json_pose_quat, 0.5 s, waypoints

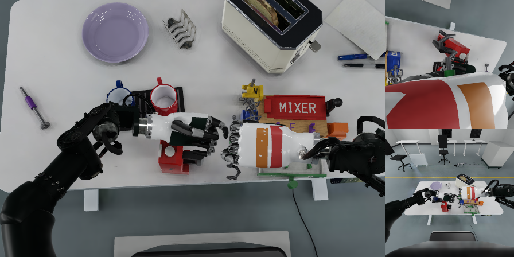R 332 -51 300, 8 46 -88, -25 87 43, 15, tips -49 112 194, -57 150 212, -55 106 159, -75 108 152, -96 111 146. L 359 -30 292, -19 -73 66, 23 -68 -69, 21, tips 34 114 188, 39 170 196, 42 129 142, 58 138 132, 77 146 123. Camera 166 35 1075, 26 -1 -97, -3 -100 0
{"right": {"position": [0.332, -0.051, 0.300], "rotation": [0.071, -0.115, 0.964, 0.231], "gripper": 0.015, "thumb": [-0.049, 0.112, 0.194], "index": [-0.057, 0.150, 0.212], "middle": [-0.055, 0.106, 0.159], "ring": [-0.075, 0.108, 0.152], "little": [-0.096, 0.111, 0.146]}, "left": {"position": [0.359, -0.030, 0.292], "rotation": [0.070, 0.134, 0.392, -0.907], "gripper": 0.021, "thumb": [0.034, 0.114, 0.188], "index": [0.039, 0.170, 0.196], "middle": [0.042, 0.129, 0.142], "ring": [0.058, 0.138, 0.132], "little": [0.077, 0.146, 0.123]}}

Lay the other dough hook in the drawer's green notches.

{"right": {"position": [0.336, -0.104, 0.238], "rotation": [-0.015, 0.157, 0.959, 0.237], "gripper": 0.000, "thumb": [-0.050, 0.111, 0.194], "index": [-0.057, 0.151, 0.212]}, "left": {"position": [0.384, 0.046, 0.275], "rotation": [0.049, 0.206, 0.614, -0.761], "gripper": 0.027, "thumb": [0.035, 0.115, 0.188], "index": [0.039, 0.169, 0.196]}}
